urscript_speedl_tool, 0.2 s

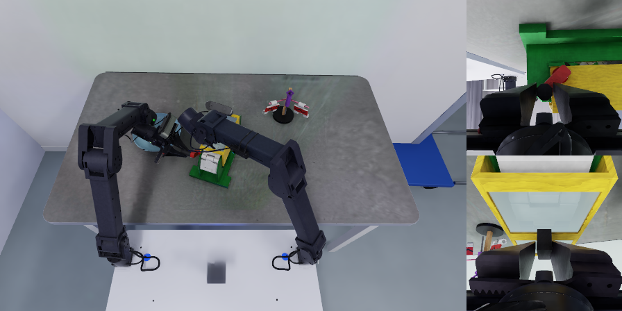R -31 761 574, 22 72 66, -95 0 32, 16. L -159 817 507, 83 50 -24, 30 -4 95, 19. Camera 928, 2 85 52, 100 -2 0

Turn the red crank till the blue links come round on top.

speedl(in_tool([0.000, 0.000, 0.000, 0.00, 0.00, 0.00]), a=5) # right
rq_move(253) # right
speedl(in_tool([0.041, -0.004, 0.025, -0.06, 0.01, 0.07]), a=5) # left
rq_move(233) # left
